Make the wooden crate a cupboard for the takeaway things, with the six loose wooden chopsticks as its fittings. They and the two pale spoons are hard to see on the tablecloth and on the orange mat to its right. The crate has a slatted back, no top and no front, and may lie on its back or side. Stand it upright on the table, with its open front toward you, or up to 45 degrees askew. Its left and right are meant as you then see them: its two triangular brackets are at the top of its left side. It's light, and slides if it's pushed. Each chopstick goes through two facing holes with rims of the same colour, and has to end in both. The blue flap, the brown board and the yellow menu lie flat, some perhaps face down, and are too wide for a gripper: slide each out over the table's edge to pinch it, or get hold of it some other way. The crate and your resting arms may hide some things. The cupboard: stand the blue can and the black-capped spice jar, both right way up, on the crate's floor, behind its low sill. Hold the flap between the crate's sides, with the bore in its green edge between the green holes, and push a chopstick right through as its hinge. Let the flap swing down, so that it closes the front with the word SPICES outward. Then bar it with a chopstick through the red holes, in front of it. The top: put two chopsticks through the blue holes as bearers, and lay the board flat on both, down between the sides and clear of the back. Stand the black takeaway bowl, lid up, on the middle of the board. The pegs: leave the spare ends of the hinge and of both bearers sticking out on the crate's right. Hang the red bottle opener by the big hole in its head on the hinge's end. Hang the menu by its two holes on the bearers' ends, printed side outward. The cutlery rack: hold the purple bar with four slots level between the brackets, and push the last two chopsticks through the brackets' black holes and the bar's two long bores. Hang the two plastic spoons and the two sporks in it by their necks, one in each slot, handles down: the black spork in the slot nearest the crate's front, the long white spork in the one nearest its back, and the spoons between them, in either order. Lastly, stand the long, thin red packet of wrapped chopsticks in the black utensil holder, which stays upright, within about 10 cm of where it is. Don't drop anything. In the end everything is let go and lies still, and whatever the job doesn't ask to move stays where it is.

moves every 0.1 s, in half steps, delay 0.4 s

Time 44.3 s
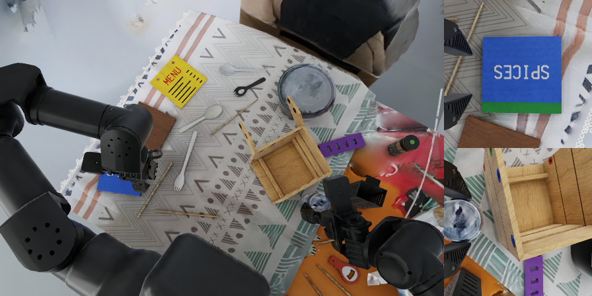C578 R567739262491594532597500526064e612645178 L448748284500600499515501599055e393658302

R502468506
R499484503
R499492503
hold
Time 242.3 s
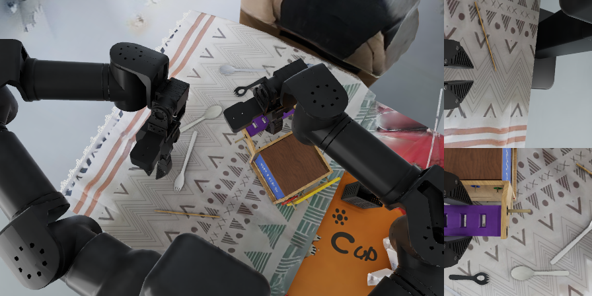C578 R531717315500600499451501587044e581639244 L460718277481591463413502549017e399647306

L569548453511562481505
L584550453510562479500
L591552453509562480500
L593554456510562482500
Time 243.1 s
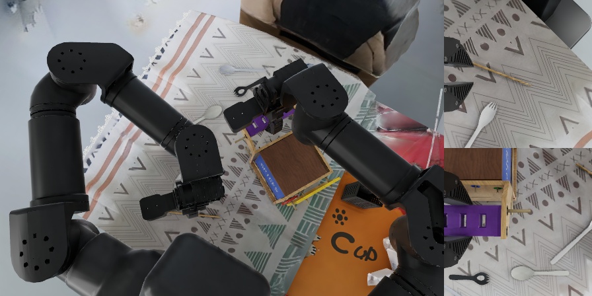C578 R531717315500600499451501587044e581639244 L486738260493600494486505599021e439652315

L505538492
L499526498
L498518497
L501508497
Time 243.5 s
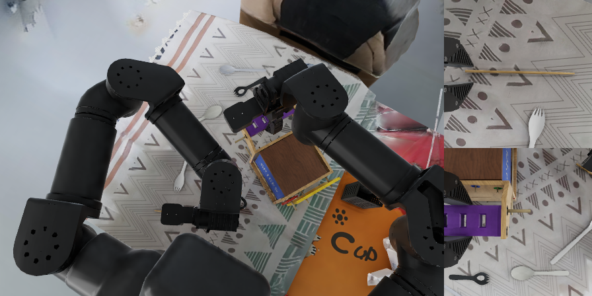C578 R531717315500600499451501587044e581639244 L497748255501600500511500599021e455660312

L499504498
hold
hold
L500506496
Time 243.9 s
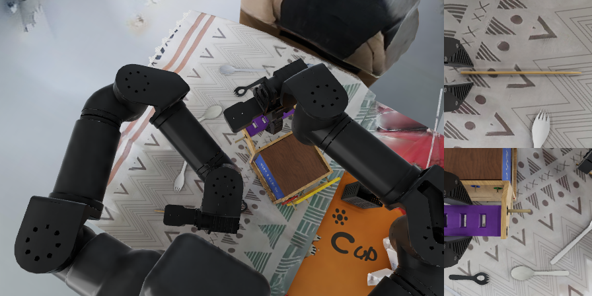C578 R531717315500600499451501587044e581639244 L497752255500600500511500599021e457663312

L501510494498498501500
L500510493
L501512497
L499514498
L499514498
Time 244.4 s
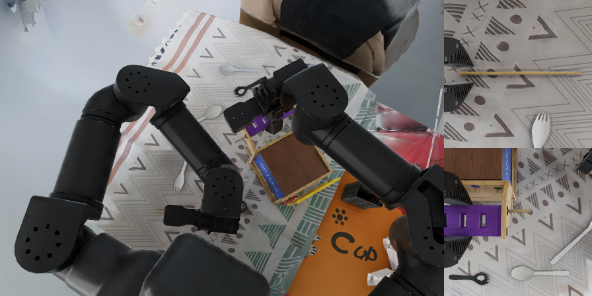C578 R531717315500600499451501587044e581639244 L497753254500600500510500599021e457664311

L499512498
L499510498
L501508497
L502508499
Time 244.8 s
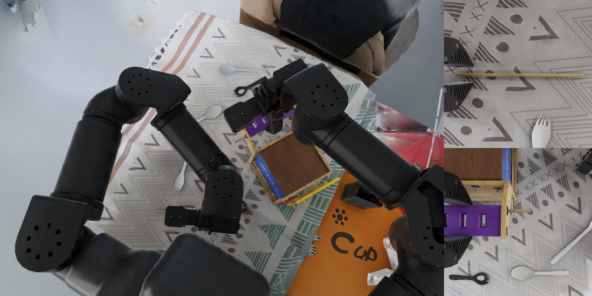C578 R531717315500600499451501587044e581639244 L497755254500600499510501600021e457665311

L500506500e496516498
L499506498e495516496
L501506497
L503506501
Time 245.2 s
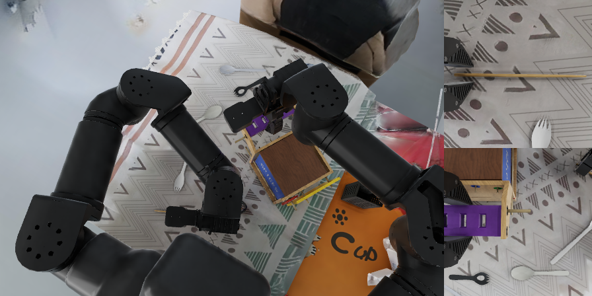C578 R531717315500600499451501587044e581639244 L497757254500600499510501600021e457667311

L503506501
L502506499
L500500500
hold
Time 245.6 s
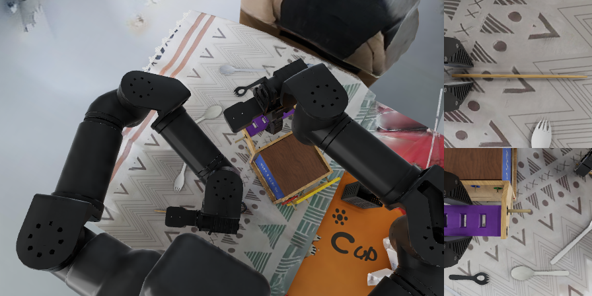C578 R531717315500600499451501587044e581639244 L496758254500600499510501600021e456669310

L500498500
hold
L500500500500500500477
L500500500500500500477
L500500500500500500485
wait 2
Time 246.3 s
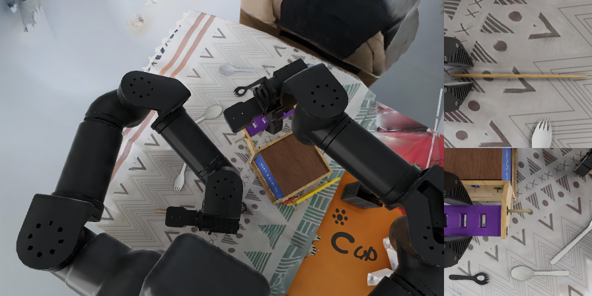C578 R531717315500600499451501587044e581639244 L496758254500600499510501599015e456669310

hold
L500480500
L500462500
L503434501
L504416502
L507446503
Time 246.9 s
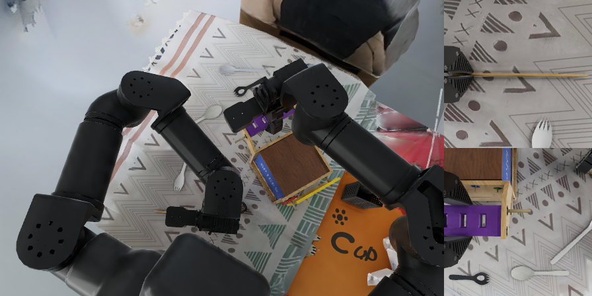C578 R531717315500600499451501587044e581639244 L496757253499600499510501599004e456667311

L508482505
hold
hold
L497498507496494500497
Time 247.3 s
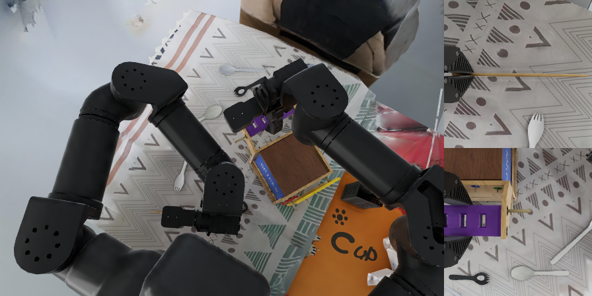C578 R531717315500600499451501587044e581639244 L496744254499600499510501599004e456661312

L493496512493488500497
L483492525486474500497
L474490534477462498497
L467488548471452500497
L462486551467446500497
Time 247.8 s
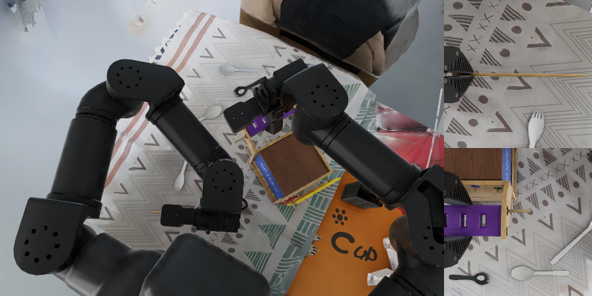C578 R531717315500600499451501587044e581639244 L495744255499600497506503600004e450660313

L463486557467442500497
L463486557467442500497
L463486553468444502497
L461486549467446505497e408508462
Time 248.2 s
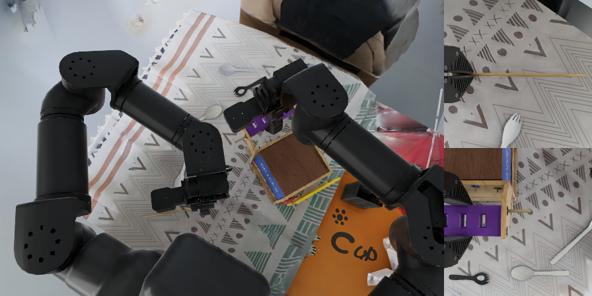C578 R531717315500600499451501587044e581639244 L489742263504597477474523594004e428659314

L460488541465446508497e427510464
L460488538463446512497
L457488530463450517497
L456492524463452519497
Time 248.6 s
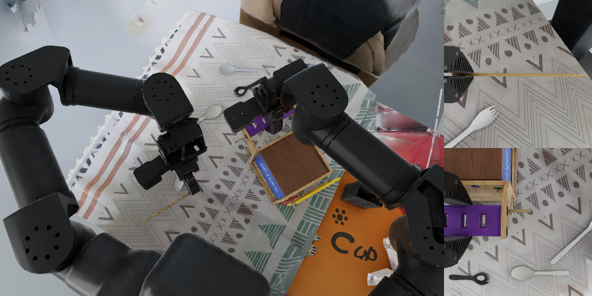C578 R531717315500600499451501587044e581639244 L481738273516589458441543568004e405659308

L455492515460454523497
L453490512459456524497
L457490511458458527497
L458490513457460530497
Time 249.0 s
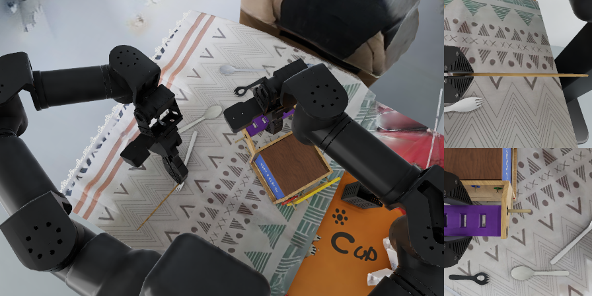C578 R531717315500600499451501587044e581639244 L473735279526577442418549528004e393660302

L465486516459462532497
L468484521457464533497
L474482526456468535497
L475482531456470538497
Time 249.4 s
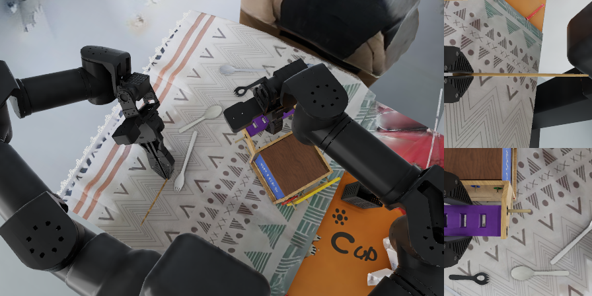C578 R531717315500600499451501587044e581639244 L465731281532562429407534488004e387660298

L482476535457472537497e496508493
L486474540456474538497
L490472533458472539497
L489474524463472543497
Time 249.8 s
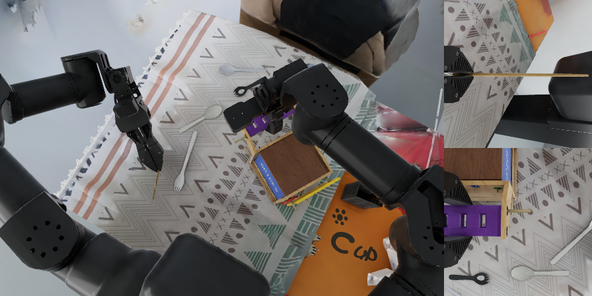C578 R531717315500600499451501587044e581639244 L459726286537546419409501459004e385661295

L488470508469472544497
L490470495473472546497
L493470485477472549497
L496472479480472551497
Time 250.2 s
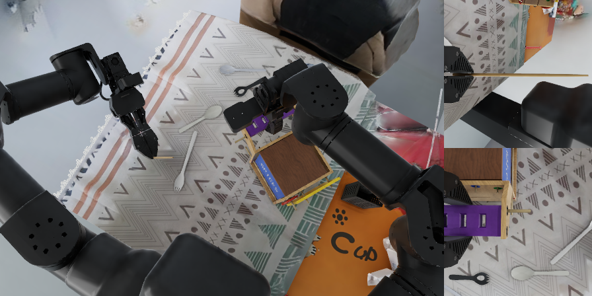C578 R531717315500600499451501587044e581639244 L456721293542533415424461448004e382660293

L511478476484474553497
L524482478485476555497
L539486479485478555497
L547494481487478554497
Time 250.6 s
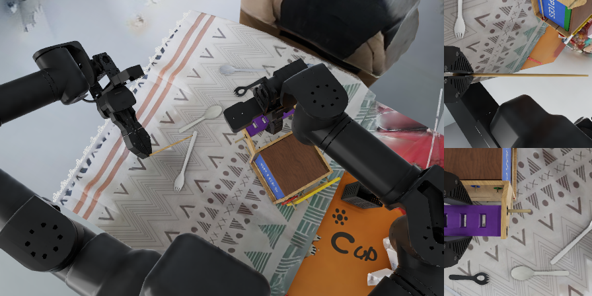C578 R531717315500600499451501587044e581639244 L454716290548534419458428445004e377656288

L552496485488484548497
L551498493491488541497
L546498508495492525497
L540498517499496513497
